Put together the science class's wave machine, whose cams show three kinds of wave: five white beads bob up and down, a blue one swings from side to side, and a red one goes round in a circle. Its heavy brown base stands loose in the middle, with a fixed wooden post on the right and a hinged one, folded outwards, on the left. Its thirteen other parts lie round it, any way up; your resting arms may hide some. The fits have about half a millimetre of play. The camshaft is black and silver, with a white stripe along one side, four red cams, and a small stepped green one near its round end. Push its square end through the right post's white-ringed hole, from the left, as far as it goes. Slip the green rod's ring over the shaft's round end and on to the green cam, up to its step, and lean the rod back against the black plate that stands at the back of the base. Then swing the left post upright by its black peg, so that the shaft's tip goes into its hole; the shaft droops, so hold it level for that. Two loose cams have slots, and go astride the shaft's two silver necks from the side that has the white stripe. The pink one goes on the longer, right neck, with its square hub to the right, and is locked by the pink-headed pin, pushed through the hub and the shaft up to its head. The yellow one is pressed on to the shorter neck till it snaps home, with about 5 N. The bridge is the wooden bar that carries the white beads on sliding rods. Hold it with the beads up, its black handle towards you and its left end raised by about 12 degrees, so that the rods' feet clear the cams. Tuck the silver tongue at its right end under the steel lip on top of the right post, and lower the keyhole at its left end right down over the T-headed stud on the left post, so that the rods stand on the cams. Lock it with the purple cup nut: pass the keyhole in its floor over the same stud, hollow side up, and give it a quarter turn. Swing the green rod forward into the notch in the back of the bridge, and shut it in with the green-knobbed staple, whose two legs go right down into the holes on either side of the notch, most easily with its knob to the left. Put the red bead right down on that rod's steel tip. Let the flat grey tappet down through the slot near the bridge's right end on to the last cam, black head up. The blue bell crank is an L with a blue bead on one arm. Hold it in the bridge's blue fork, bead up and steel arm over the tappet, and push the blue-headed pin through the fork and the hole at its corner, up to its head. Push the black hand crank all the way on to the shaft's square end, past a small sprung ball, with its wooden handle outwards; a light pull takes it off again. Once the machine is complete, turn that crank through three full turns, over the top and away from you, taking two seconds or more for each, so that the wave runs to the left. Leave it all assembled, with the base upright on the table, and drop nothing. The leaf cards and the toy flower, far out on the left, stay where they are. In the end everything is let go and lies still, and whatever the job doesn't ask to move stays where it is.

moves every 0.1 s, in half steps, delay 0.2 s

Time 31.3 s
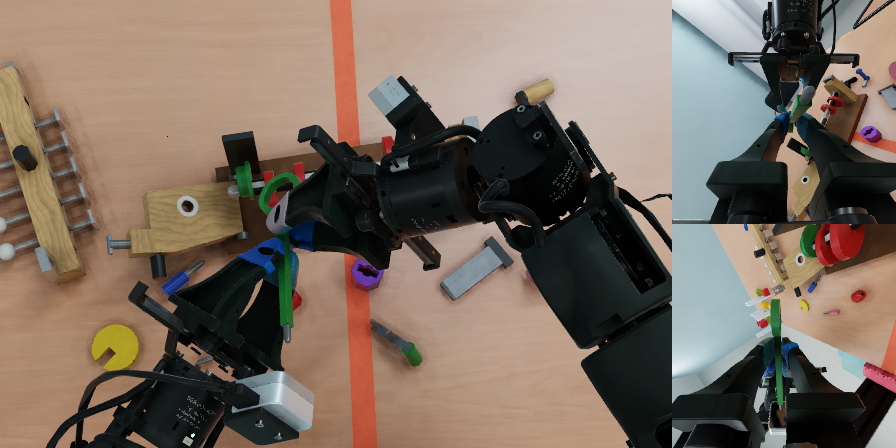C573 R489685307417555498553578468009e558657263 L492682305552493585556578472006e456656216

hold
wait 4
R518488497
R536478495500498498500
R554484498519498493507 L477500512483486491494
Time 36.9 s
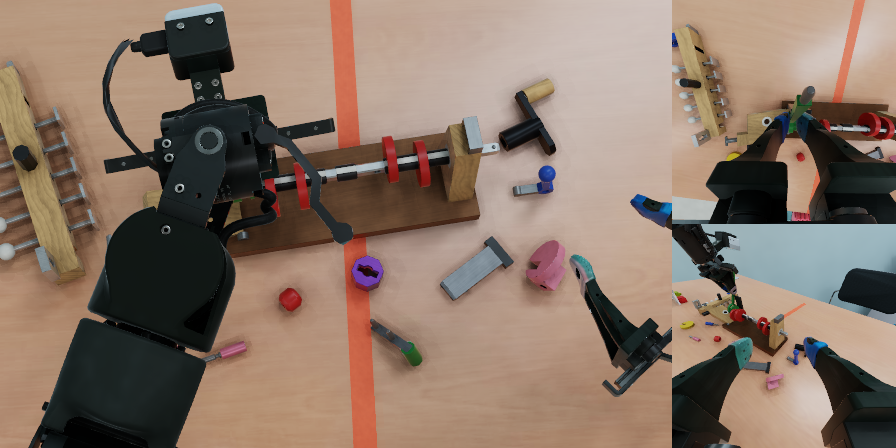C573 R550690308433510574574495567058e582647231 L477701331489591541598502520006e465659259

L510500501
L510500501
L510502499
L512502499
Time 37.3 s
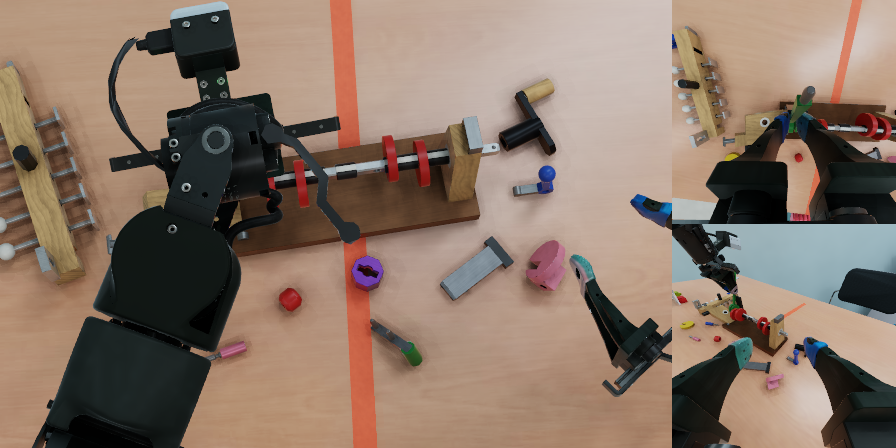C573 R550690308433510574574495567058e582647231 L478701331489590542598502520006e465659259

L508500499
L508500499
L506502498
L506502498
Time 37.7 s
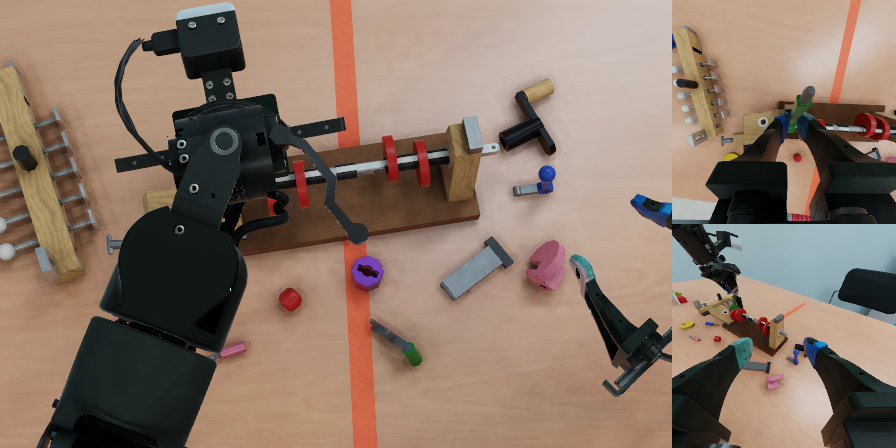C573 R550690308433510574574495567058e582647231 L478701331489590542598503521006e466659259

L506502498
L506500498
L506500500
L504502500
L504502498
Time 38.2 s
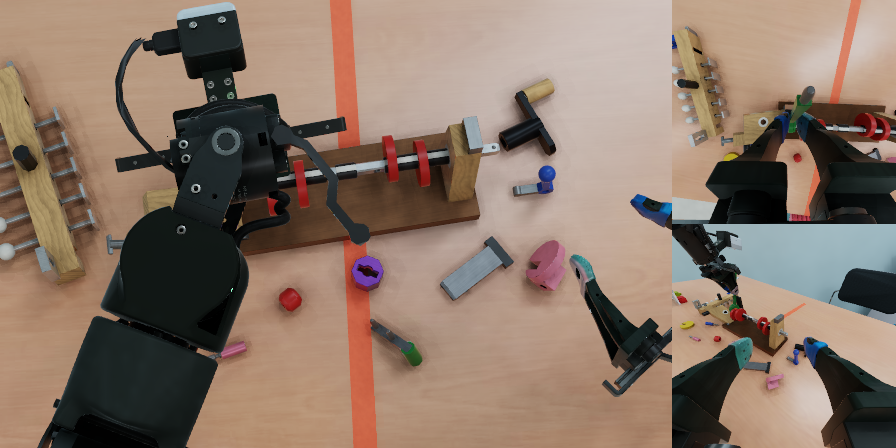C573 R550690308433510574574495567058e582647231 L478701331488590542598503521006e466659259

L504500500
hold
hold
L504498500
L500500500
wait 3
L498500498504498500494
L496502494508498503494
L496502494510500503494
L496500494510500505494
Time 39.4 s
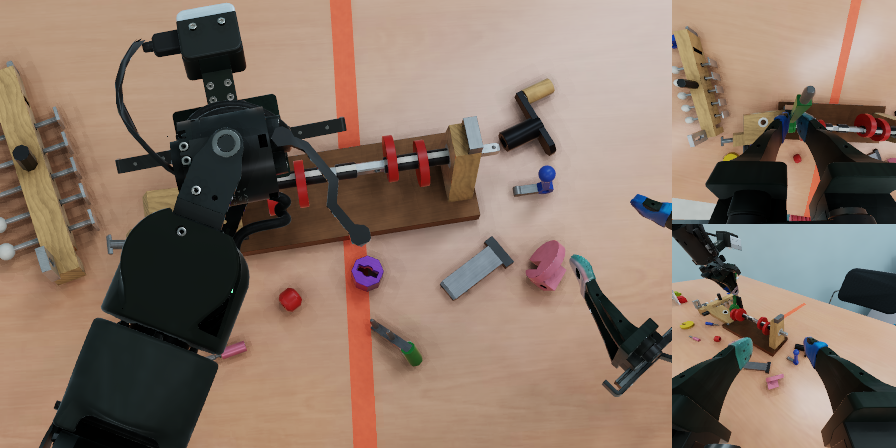C573 R550690308433510574574495567058e582647231 L478701331488589544598503522006e466659258

Re512492507 L496500494510500505494
Re513490509 L498500494510500505494
L496500494506502502494
L496502496
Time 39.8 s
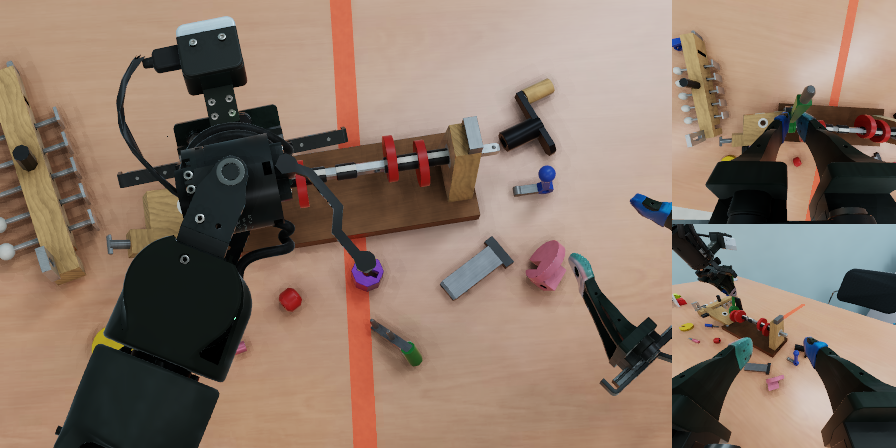C573 R550690308433510574574495567058e582646231 L478701331486586550597502523006e466660255

R481494515487516489491 L496502498500502502514
R458490529476530476491 L496502500500500502510
R434480531472530478486 L494502500500500504506
R430486531467530482490 L492500499
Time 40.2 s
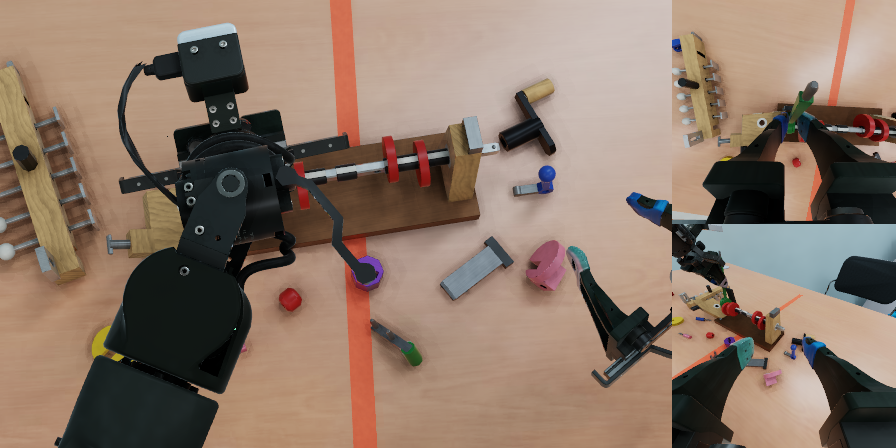C573 R548691312444525579580492559050e581647230 L479701330488585551598501522016e466661254

R431494533465528485488 L497486490
R429496535463526489493 L499474480
R431502535459524489492 L496472470504500502500e500508468
R431504537459524489495 L486476465508500503500e497510452
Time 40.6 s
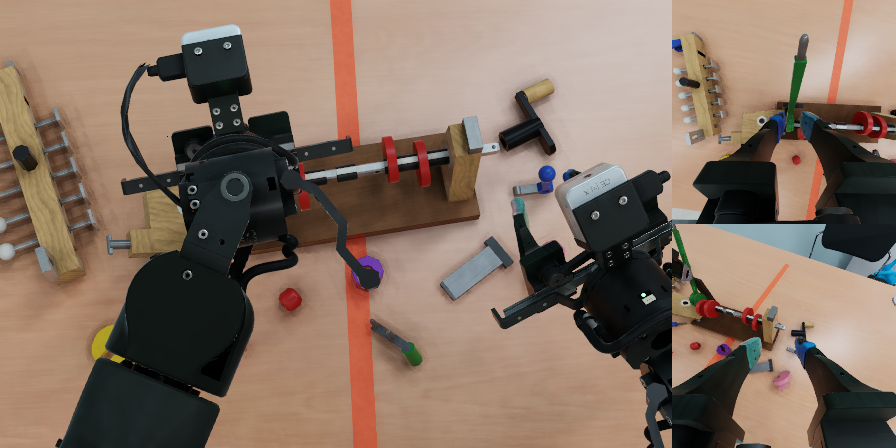C573 R537692318468554578591494542034e573653232 L480698328488585551598502521016e465661251

R433510537459522491493 L466504443520502503508
R433520537456522493495 L447526430536506507508
R437530536453520491493 L436564415529504508509
R437534534451518490495 L446582418526502508505e492478385
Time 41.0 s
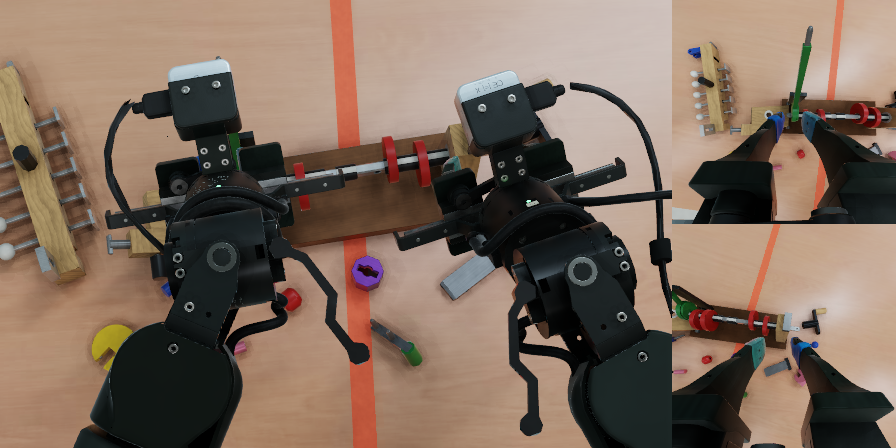C573 R525695324486578561596496526026e558659248 L474697320486575565598502519023e463662238

R441542534450516492495 L453586430526500506505e506478416
R446550532448516494500e433442618 L455596429522496502500
R471534518466510496500e466456576 L471562454510498501500
R501510508488504493500 L486530477
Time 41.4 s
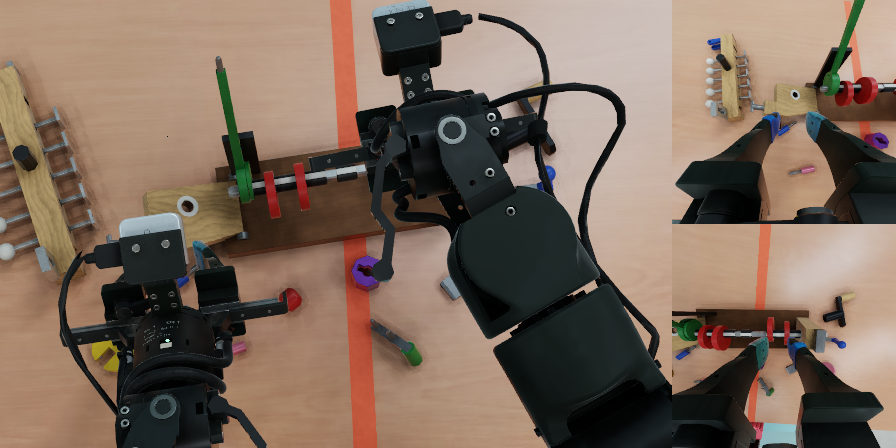C573 R511702330494595531599501516019e544656267 L465712307485557581598500517029e460659219

R506506498 L496498504
R504506496 L496496506
R504504496 L496496506
R502504496 L496496506
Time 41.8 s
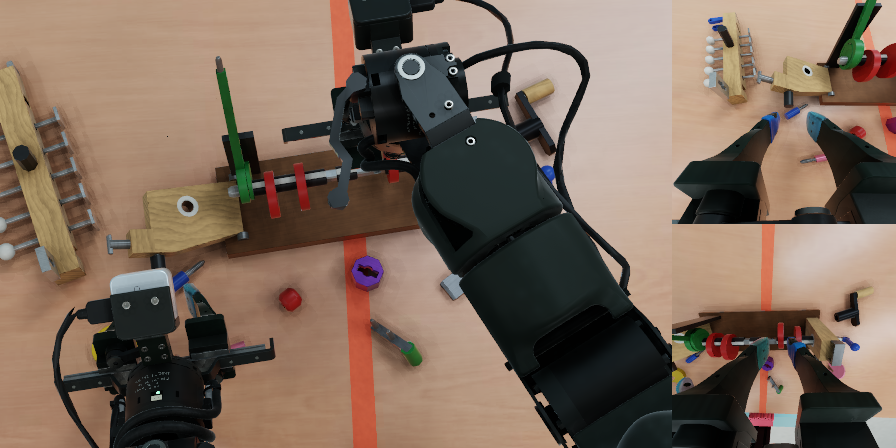C573 R511703332497596527599499515019e540652274 L464716304485559579598501518029e461658217

R502504498 L496498504
hold
hold
hold
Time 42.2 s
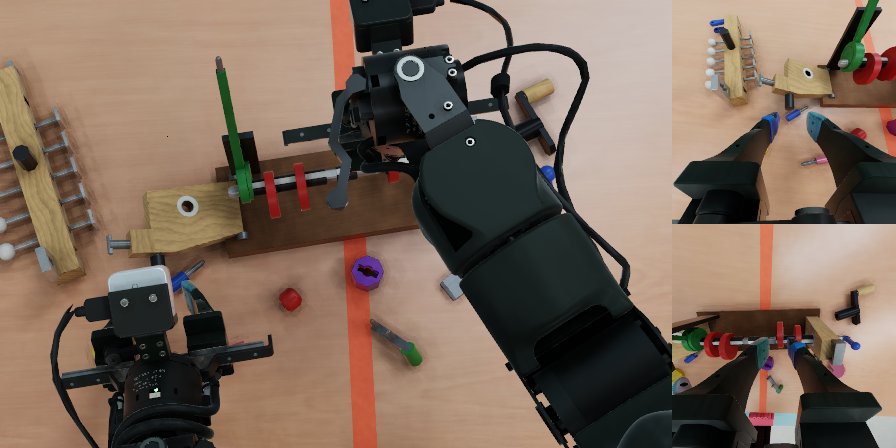C573 R511704331498596526599499514019e540652274 L464716304485559580598501518029e461658217

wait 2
R500512498 L497504510
R500522498502500502500 L495506520
R498524498 L492506522502500502500
R498522494500498502500e514500503 L493506516
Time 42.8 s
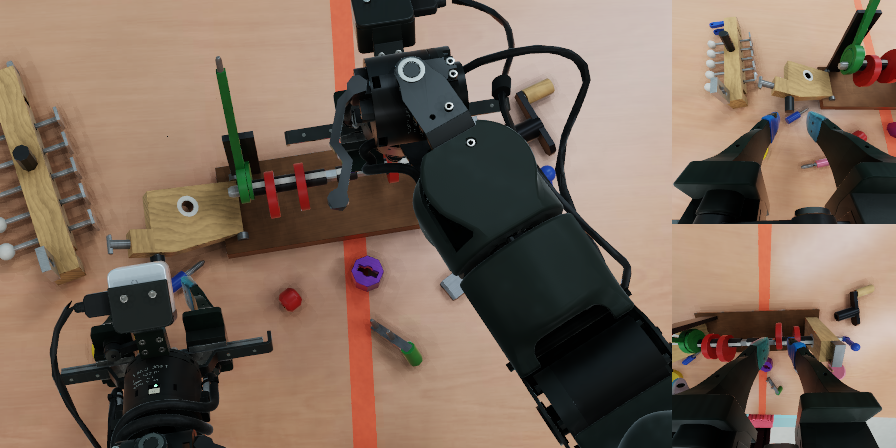C573 R512705332498596528599498514019e541652274 L463716306485558580598501518029e461658218

R498514494e516498505 L497506508
R506510502 L499506508
R501506510 L499508510
R497508510 L499510510
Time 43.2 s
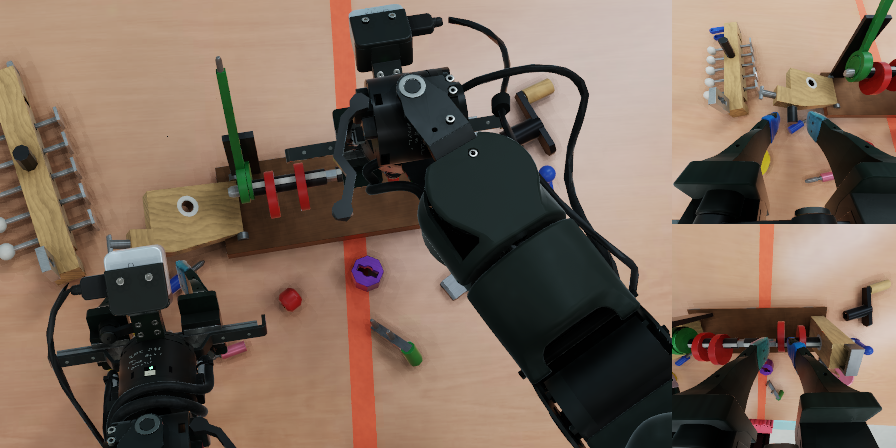C573 R512709331497596527599499515019e542652274 L462716309484557580598502518029e461659221

R493508508 L499510512
R494504506 L500508506
R496500504e509494509 L500504502e491500507
R496496504e512496507 Le490500503
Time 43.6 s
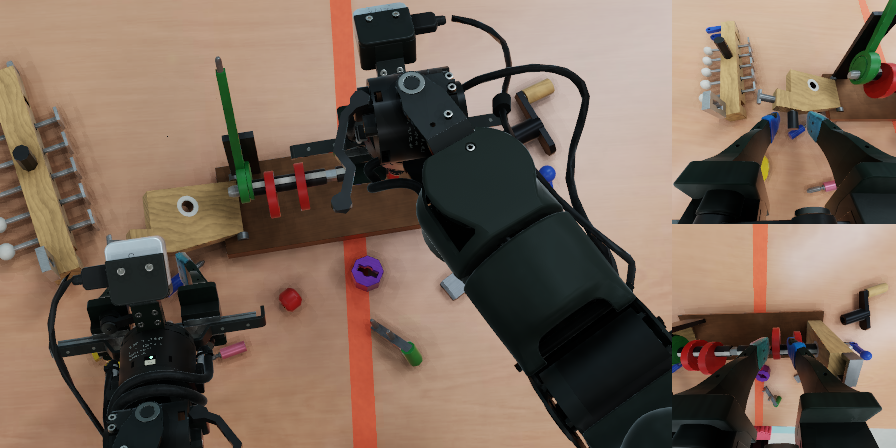C573 R512711332498596527599498514019e541652275 L462718311484557580598502518029e461660223

R504496506
R502498504
R500498504
hold
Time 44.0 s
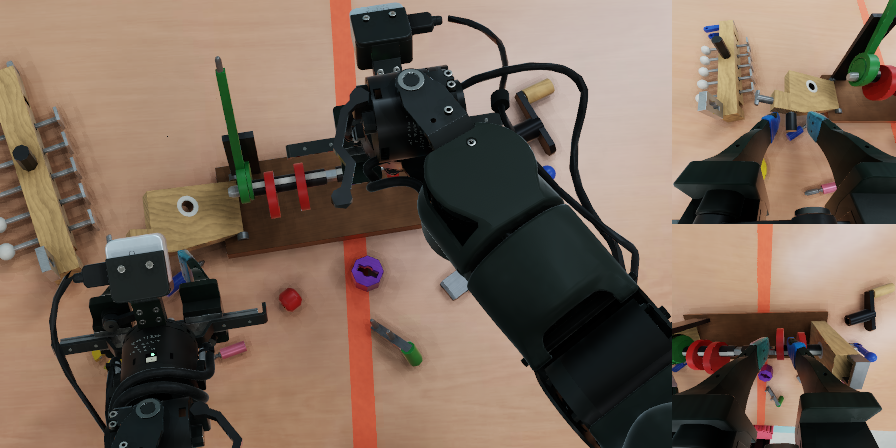C573 R511711332496596527599500515019e542651276 L462718311485557580598501518029e460660224

hold
hold
hold
R500500500502500500481 L500500500500500500470
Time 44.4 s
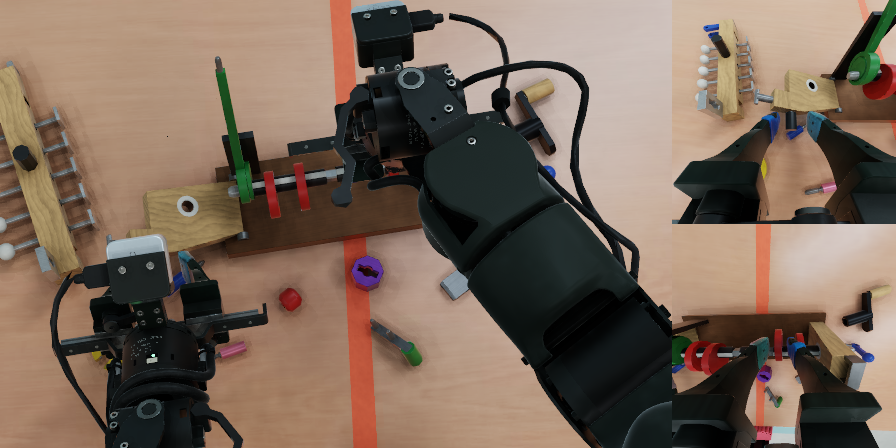C573 R511711332496596527599499515019e542651276 L462718311485558580598501518029e460660224

R500500500502500500481 L500500500500500500470
R498500498500500500493 L500500500500500500484
R498498500500500500493 L504500500500500500489
R500500498500500500493 L504500500500500500489
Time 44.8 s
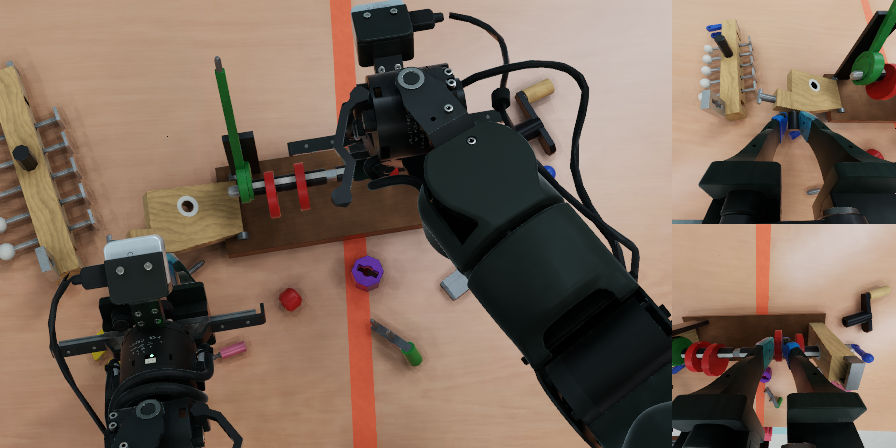C573 R511711332496596528599499515008e542651276 L462718311484558580598502519011e460660224

L502500500500500500489
hold
hold
hold
hold
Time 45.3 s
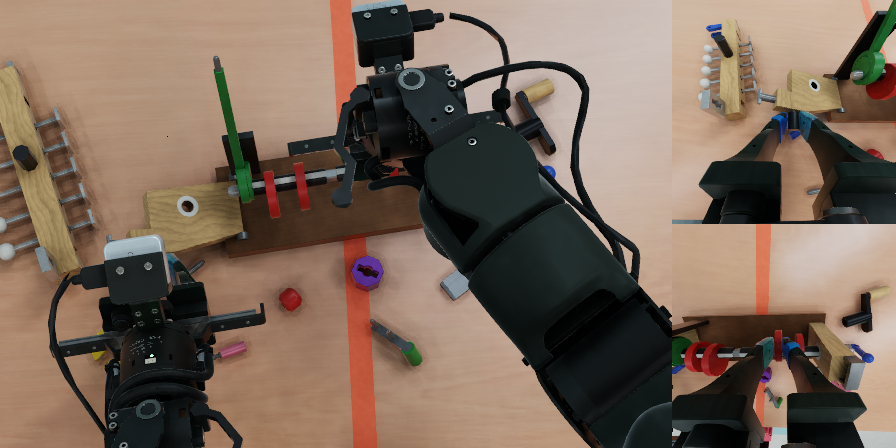C573 R511711332496596528599499515008e542651276 L462718311484558580598502519011e460660224

R502498498500500504493 L510486501
R506498498497500510493 L520470499
R506500498498500506493 L530460502
R506502498 L532462502
R504504496 L534468504
R504504496e512496507 L532474504
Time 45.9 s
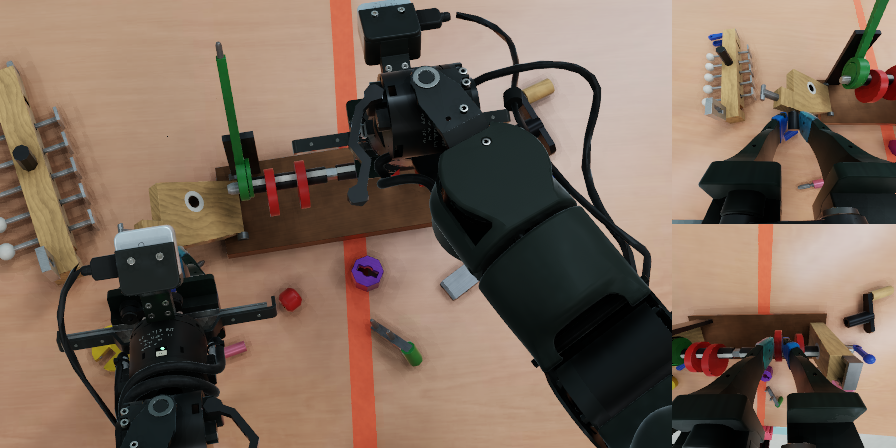C573 R511710332493596528599503515008e544651276 L465712312483558580598503519011e460660223

R504502498e514494507 L528478504
R506502498 L520486503
R504502498 L516490503
R502502498 L516492501
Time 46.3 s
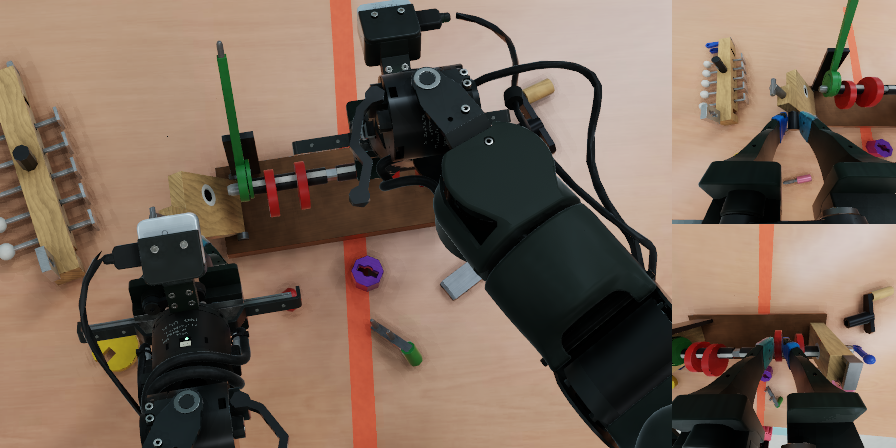C573 R511710332492596528599503516008e545651276 L470709312483558580598502519011e462660223

R502502498 L520490503
R504502498 L520490503
R504502498 L520490503
R504502500 L518490503
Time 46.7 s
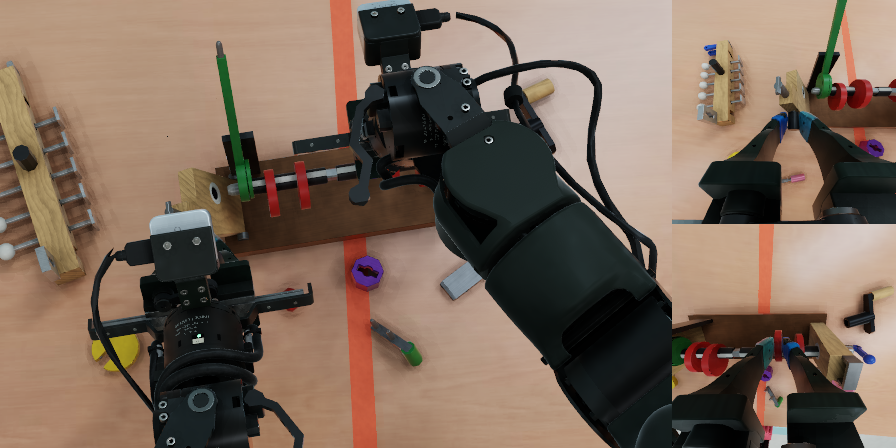C573 R511710332492596528599503516008e545651276 L472708313483558580598503519011e463660223

Re510494507 L512492501
Re510496507 L506496500
L504496500
L504496500
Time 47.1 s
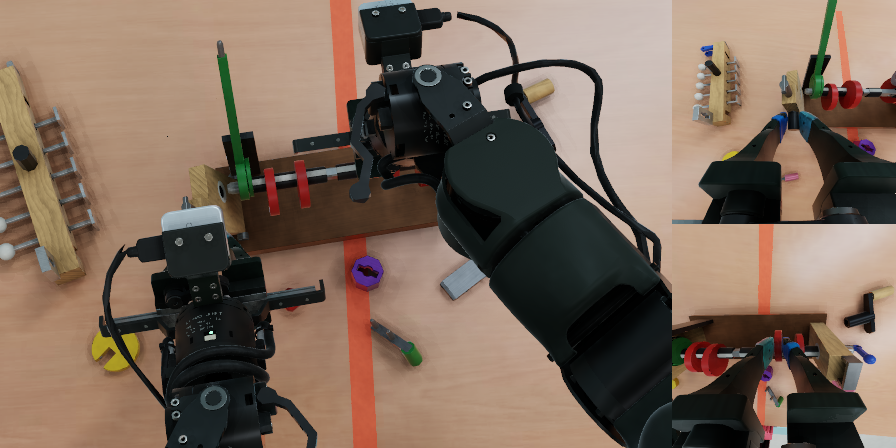C573 R511710332492596528599504515008e546650277 L473707313483558580598503519011e463660223

L504496500
L504496500
L502496500
hold
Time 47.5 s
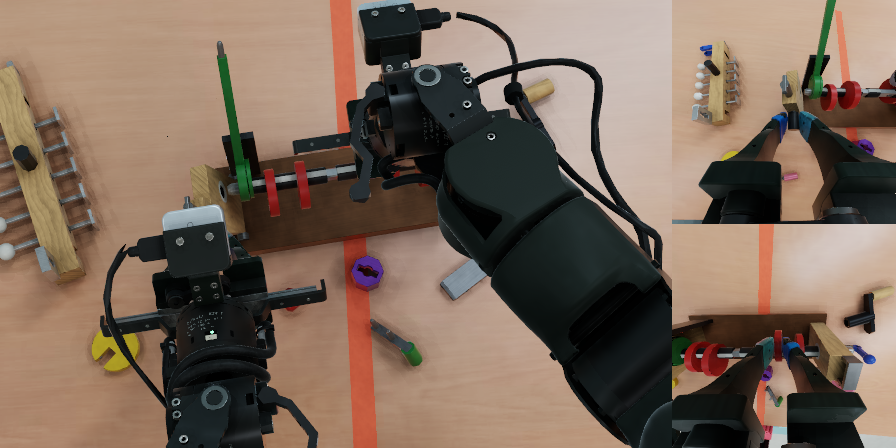C573 R511710332492596528599503515008e546650277 L474707313483558580598502519011e463660223

hold
hold
hold
R500500502502500498493
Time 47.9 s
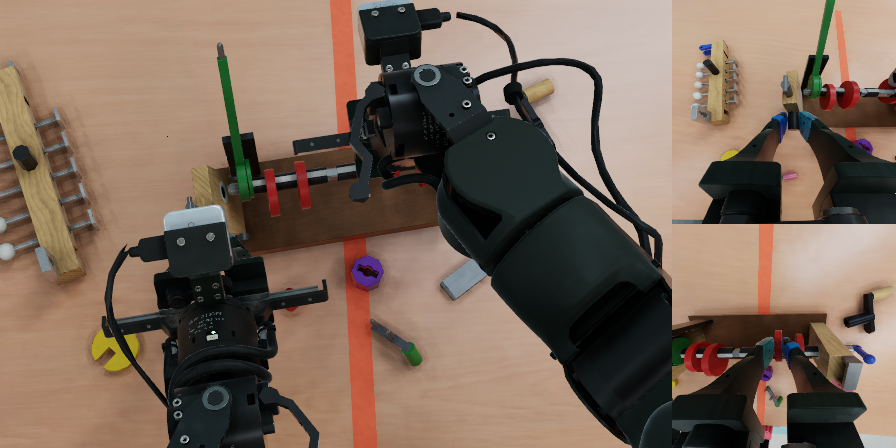C573 R512710332492596528599503515008e546650277 L474707313484558580598502519011e463660223

R500500504502498494493
hold
hold
hold
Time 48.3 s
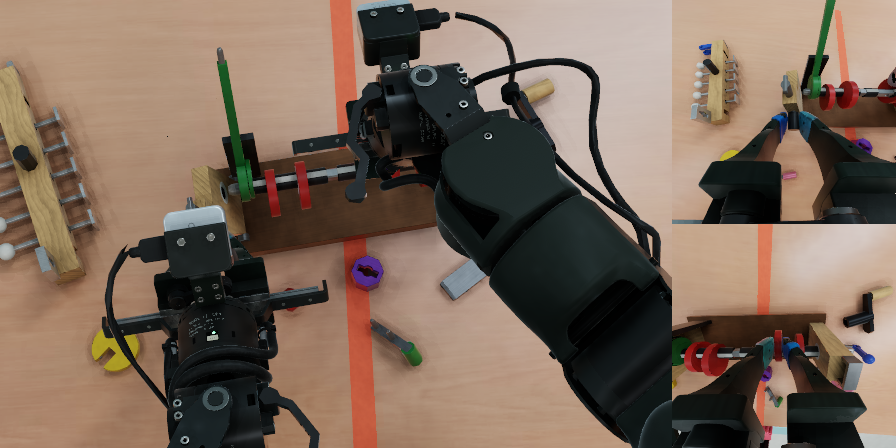C573 R512711332494596528599502515008e546650278 L474707313484558580598502519011e464660223

hold
L506498502
L512500503
L512500501
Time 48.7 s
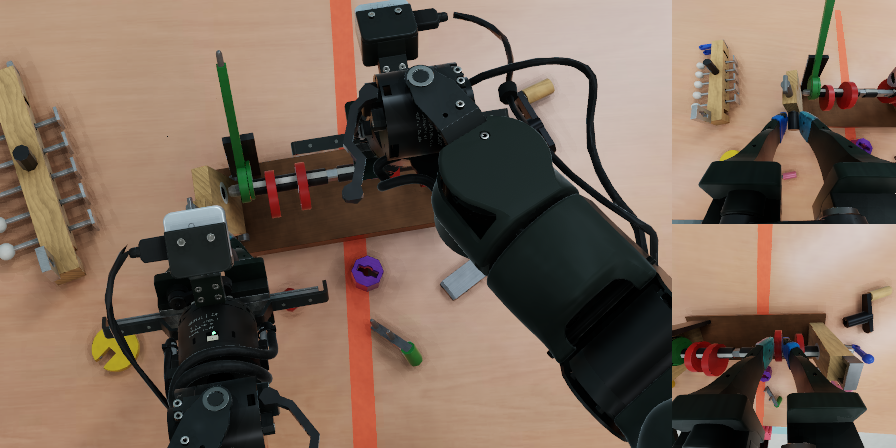C573 R512711332494596528599501516008e545650278 L474707312483558579598502519011e464660223

L514500503
L516500503
L518500503
L516502503
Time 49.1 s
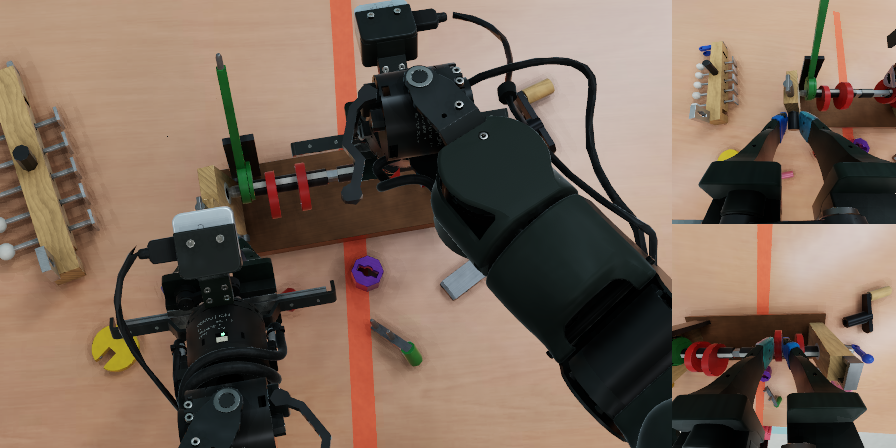C573 R512711332495596528599501516008e545650278 L476706313483558580598502519011e465661223

L518502505
L522502506
L518502503
L510502503
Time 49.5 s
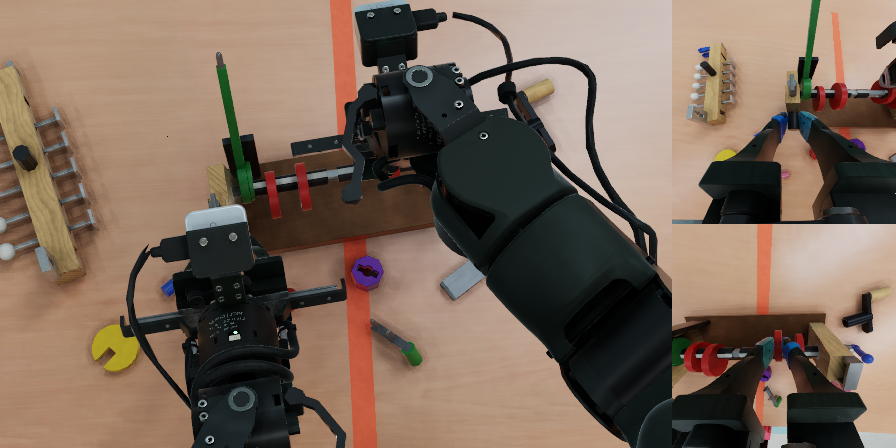C573 R512711332495596528599501516008e545650278 L478706313482557580598503520011e466661224

L506502502
L506502502
L506504502
L506504502
L506502502
L504502502
L504502502
R500500500502500500514 L504504500498502500514
R500500500502500500511 L504502500498502500511
R498498500500500500508 L502504500498502500508
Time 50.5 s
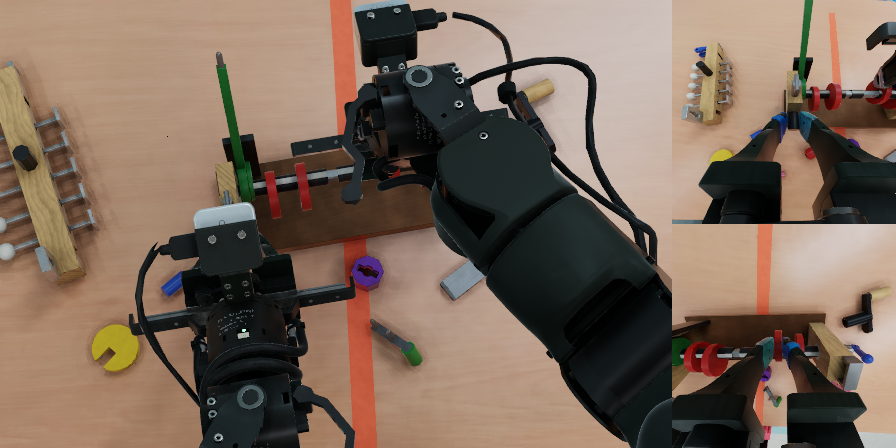C573 R512711333495596528599501516010e545650278 L479706313483557580598503519013e467661224

R494500494 L496508496
R492500493 L496508496
R494500496 L496504498
R496500496 L496504498
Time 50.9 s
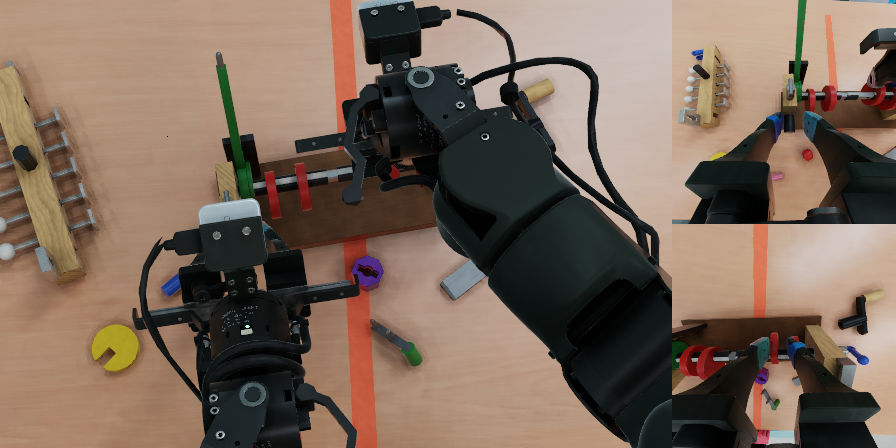C573 R513711333496596529599500515018e545650278 L480705314484557581598503518021e467661225

L496504498
R501484492 L497486490
R503470488 L497470482
R509460481504504502500 L489458479508508499507
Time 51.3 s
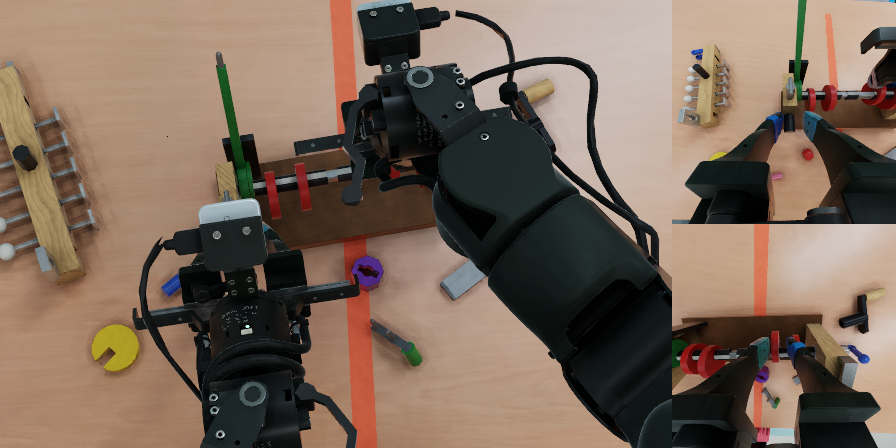C573 R512710332496596528599500515018e547650277 L480705313484558580598502518021e465661223

R514460473508508505500 L479460478512516499507
R532462446517522511500 L459472479520532499517e439470454
R550462421525532516500 L445480482528544498514e421460460
R561472406529538520505 L429488479530544500515
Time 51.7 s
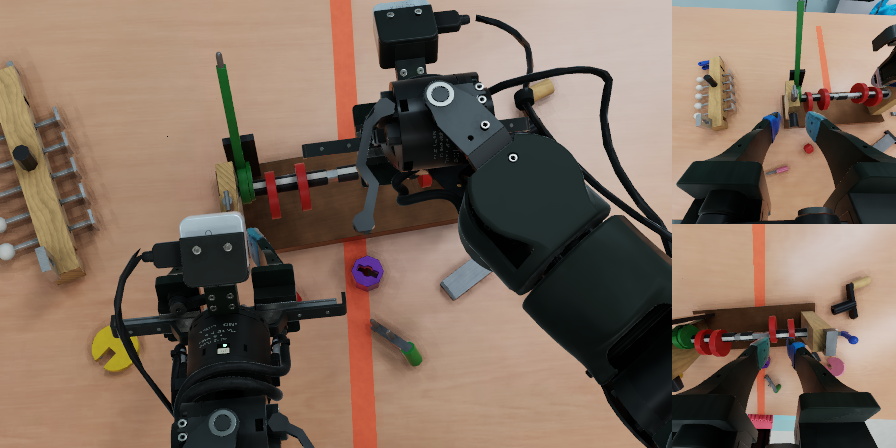C573 R516701327496594535600502507018e554654268 L478697311497549587600499504034e457657218

R560472412530540522505 L431486479530544500509
R564494424530544524505 L433486481528546500511
R567510439530546522500 L431488481528546500507
R569540457527546520500e448482366 L431490483530546500508
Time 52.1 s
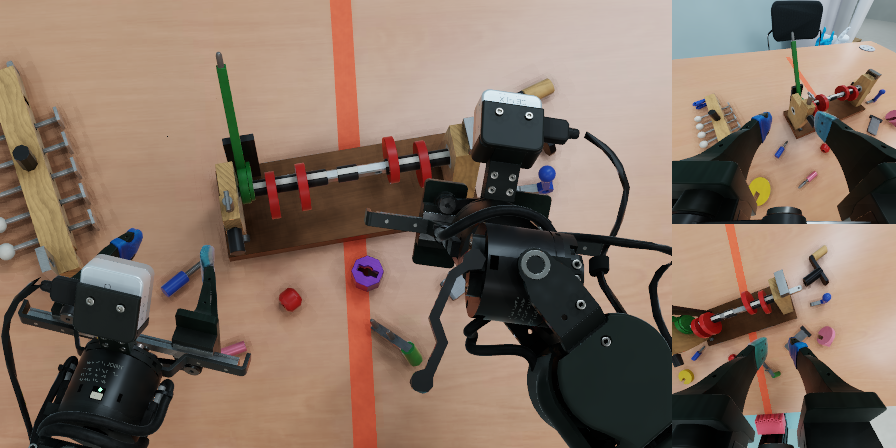C573 R528696312496582557597518482023e559659242 L467692308529527592595500470051e442650217

R568558473529544520500e433480401 L431488487530546502505
R572576481526546522500 L454498493516524503500
R577586484525546518500 L478506498
R547556489513528509500 L502504498
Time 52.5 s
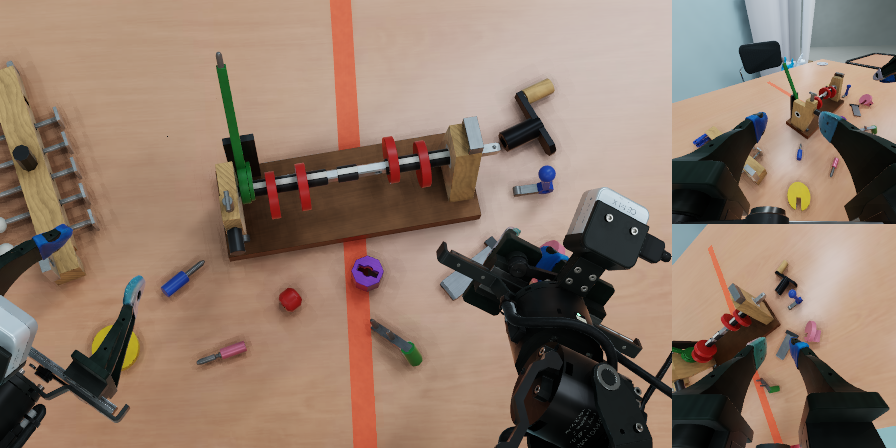C573 R540705308504567574583540460024e552657222 L454689306553510584584509446059e433646223

R517526489500510502500e506500502 L504502498
Re512500503
R502496504
R502496504
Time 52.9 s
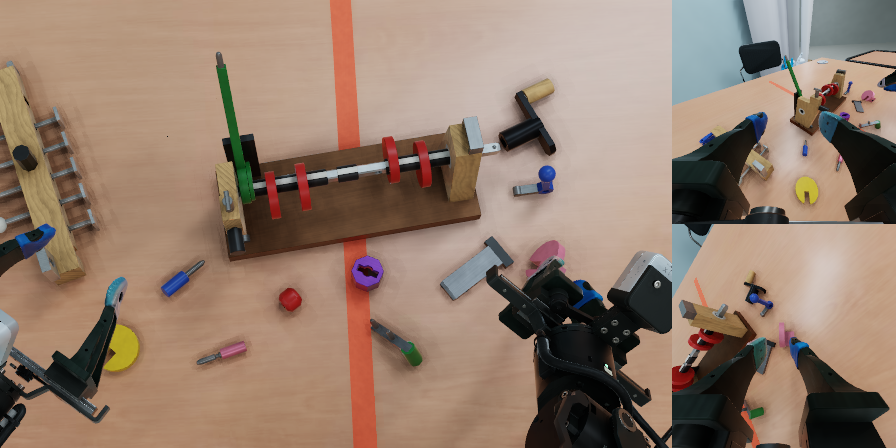C573 R546713306511563577575545452024e548656220 L455689306554510584583509446059e432646224

R502496504
R502496504
R502498504
hold
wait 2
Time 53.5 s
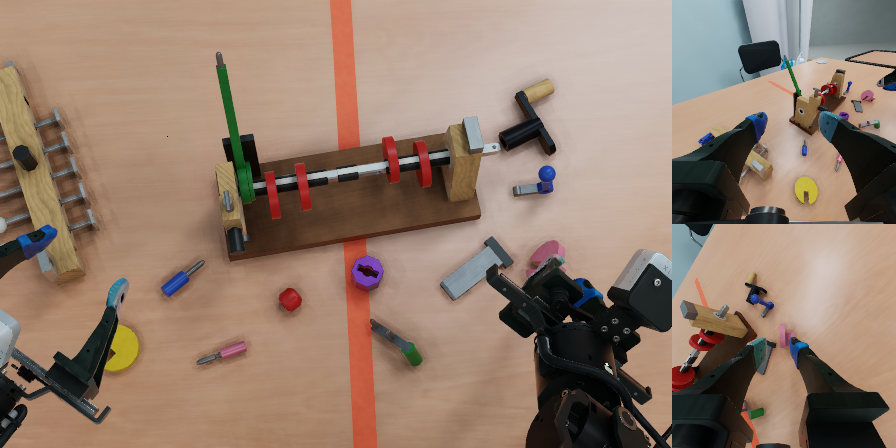C573 R546712307511563577575546452024e549657220 L455690305554510584583508445059e432646224

hold
R499512508
R497522514500498500500
R497526514e520508526
R497522512498498502500e524506522
R497518508
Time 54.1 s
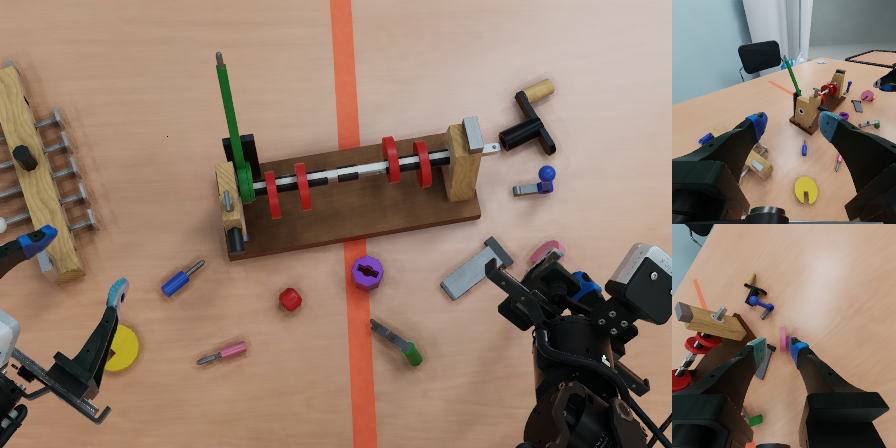C573 R546715309511562578575547452024e550658223 L455690305554510584583508445059e432646224

R498516506
R498516504
R496516506e517504515
R496516506e519502517
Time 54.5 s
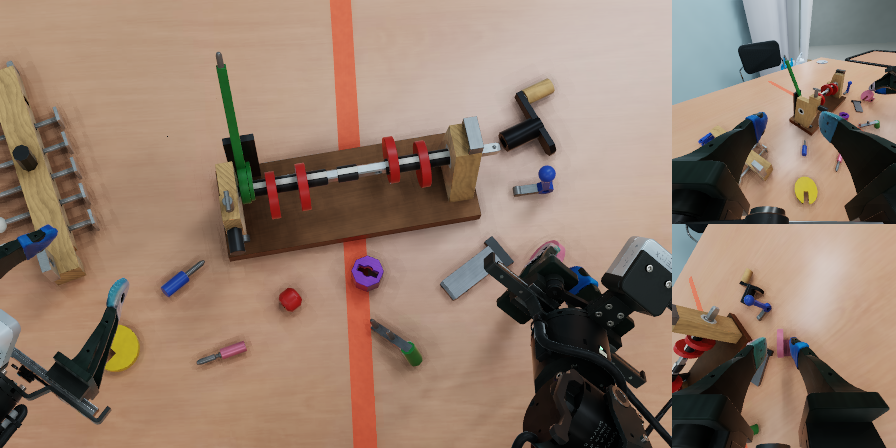C573 R546718311511563577576545453024e552659226 L455690305554510584583508445059e432646224

R498512504
R498506500
hold
hold
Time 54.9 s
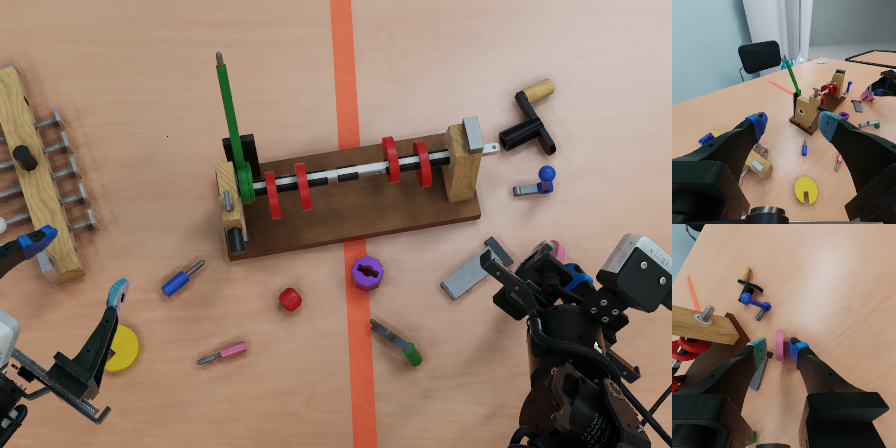C573 R546720312510563577575546453024e554659228 L455690305554510584583508445059e432646224

hold
R498502498500498500475
R500502498500498500475
R500502498498500500488
R500502498500500500493
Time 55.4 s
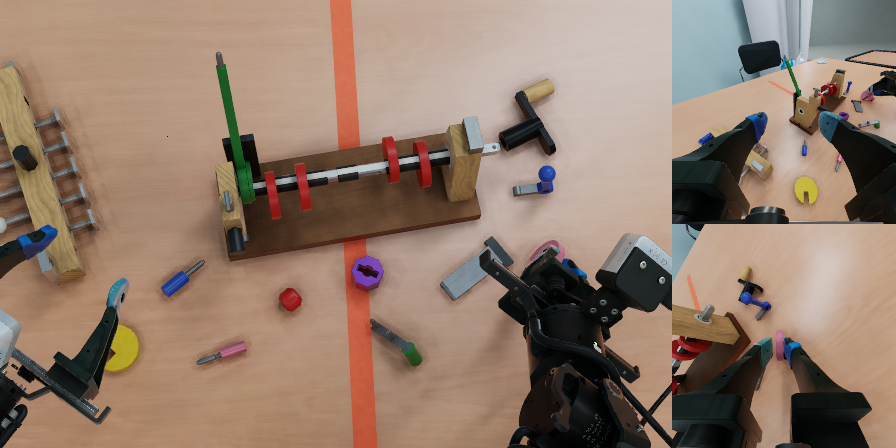C573 R546720312510563577576546453007e554659228 L455690305554510584583508445059e432646224

R498500500500500500493
R500502498500500500493
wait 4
R494474498498496500493
R490448497496492498493
R469418514498480496493
R452404527500470494493
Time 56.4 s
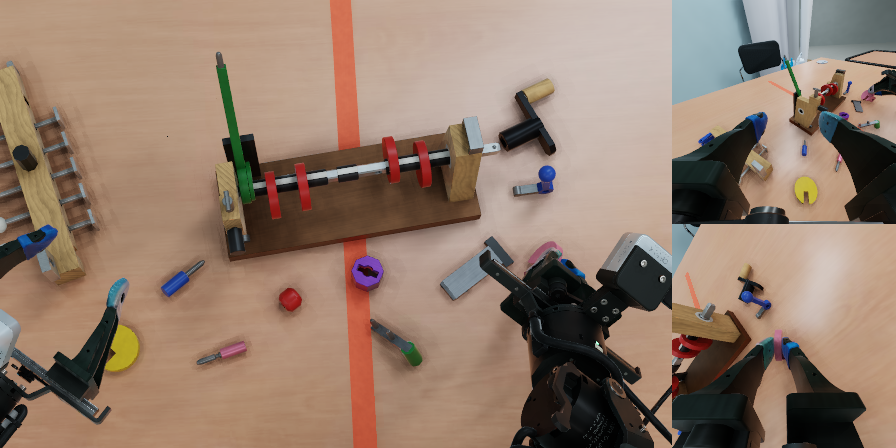C573 R545716311508565576577544454007e556659228 L455690305554510584583508445059e432646224

R431404537503462490493
R423412543503458486493
R412430548503454480493e499514566
R408444552504454474493e482514577
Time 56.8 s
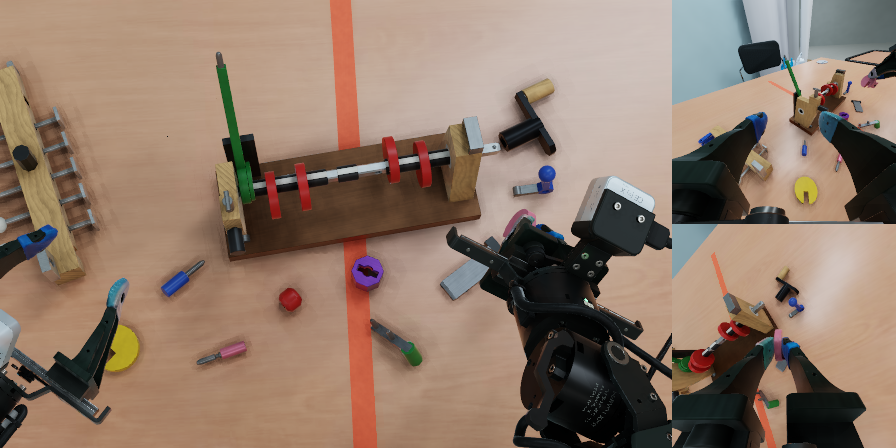C573 R533701315494568573589537473007e561658233 L455690305554510584583508445059e432646224

R398468551502456474493
R398484553502456470493
R410518546504464468493e441504570
R417540544508470469493e428502551
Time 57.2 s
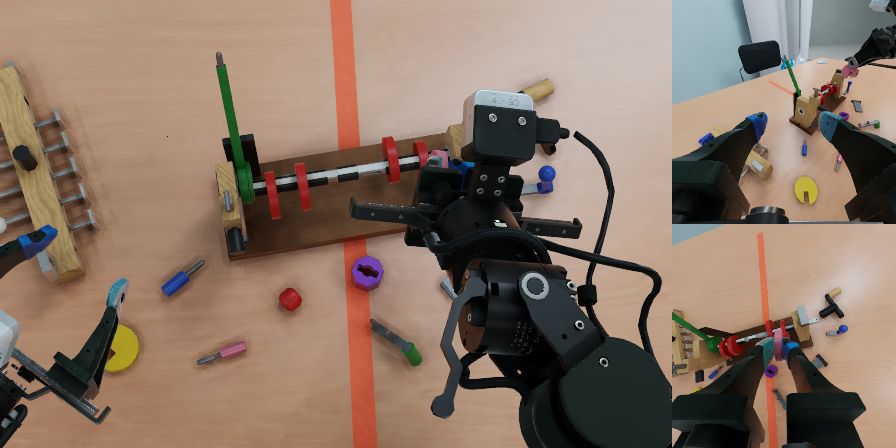C573 R516695324485570570598517504007e558660247 L455690305554510584583508445059e432646224

R448544520501484482493
R479526509500494494493
R500506506
hold
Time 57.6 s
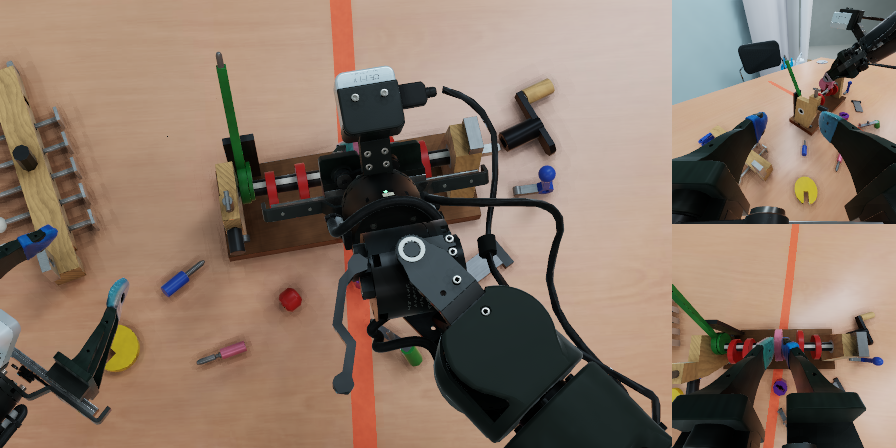C573 R505702329485569571598503518007e549660255 L455690305554510584583508445059e432646224

R498494504
R498494504
R498494504
R498496504
R498496502
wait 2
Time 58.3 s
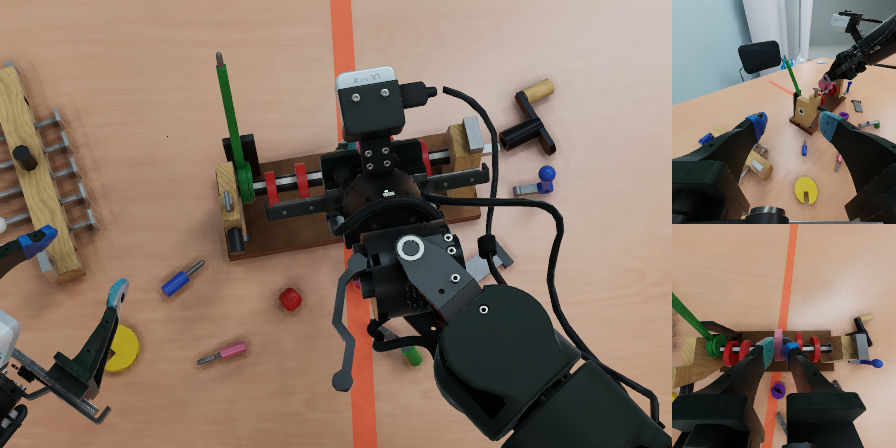C573 R505702329485569571598503518007e549660255 L455690305554510584583508445059e432646224

hold
R504504504498500500493
R506506506494502502493
R506504506
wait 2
